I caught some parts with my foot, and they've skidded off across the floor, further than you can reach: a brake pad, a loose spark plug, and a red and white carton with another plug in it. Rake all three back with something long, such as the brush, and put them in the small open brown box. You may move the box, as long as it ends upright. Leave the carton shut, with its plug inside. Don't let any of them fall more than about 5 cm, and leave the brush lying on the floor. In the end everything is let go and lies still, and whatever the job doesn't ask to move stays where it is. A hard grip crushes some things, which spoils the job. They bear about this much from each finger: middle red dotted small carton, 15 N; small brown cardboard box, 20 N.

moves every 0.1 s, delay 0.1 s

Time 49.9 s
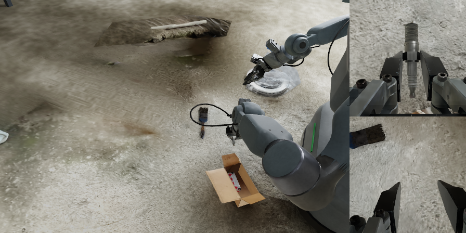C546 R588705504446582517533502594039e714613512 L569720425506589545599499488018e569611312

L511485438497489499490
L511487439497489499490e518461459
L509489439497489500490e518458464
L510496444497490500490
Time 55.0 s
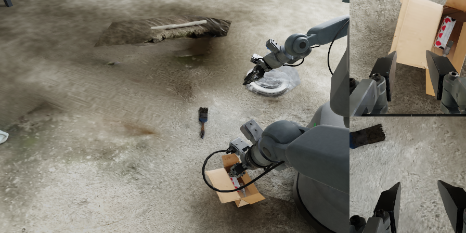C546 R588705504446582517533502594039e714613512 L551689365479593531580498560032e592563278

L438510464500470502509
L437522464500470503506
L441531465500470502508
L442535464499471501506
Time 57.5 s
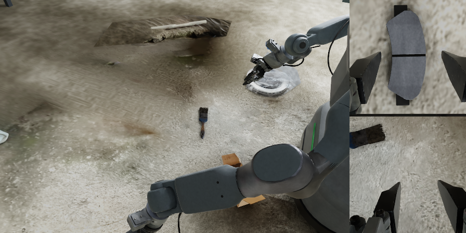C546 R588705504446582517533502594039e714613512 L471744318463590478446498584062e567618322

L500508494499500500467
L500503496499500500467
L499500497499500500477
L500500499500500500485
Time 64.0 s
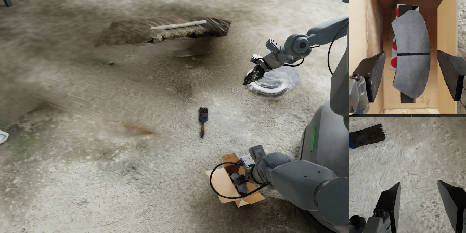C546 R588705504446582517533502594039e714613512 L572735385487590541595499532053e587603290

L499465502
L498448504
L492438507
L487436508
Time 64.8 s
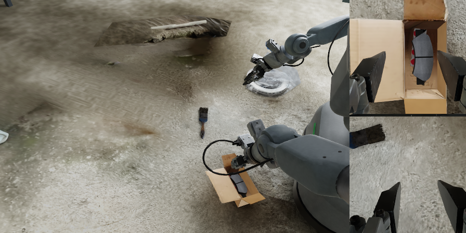C546 R588705504446582517533502594039e714613512 L563703384488591541595499531053e586582283

L491498501
L495499501
L499499502
L499499502
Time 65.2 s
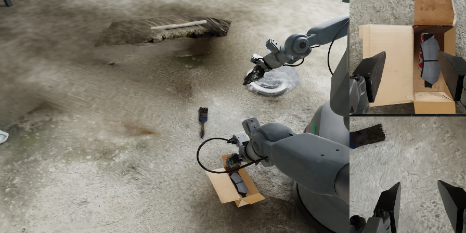C546 R588705504446582517533502594039e714613512 L559702384487590541595499531053e586582283

L499499502
L499499501
hold
hold
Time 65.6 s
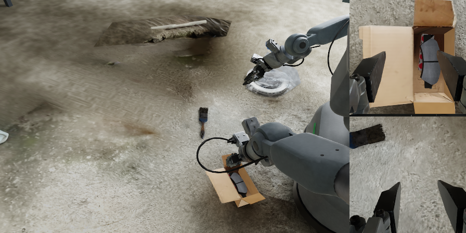C546 R588705504446582517533502594039e714613512 L559702385487590541595499532053e586582283

hold
hold
hold
hold
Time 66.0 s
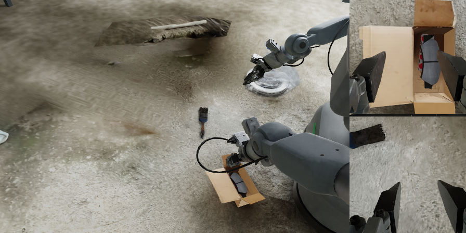C546 R588705504446582517533502594039e714613512 L559702385487590541595499532053e586582283

hold
hold
hold
hold
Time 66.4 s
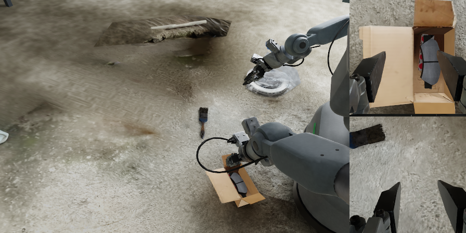C546 R588705504446582517533502594039e714613512 L559702385487590541595499532053e586582283

done
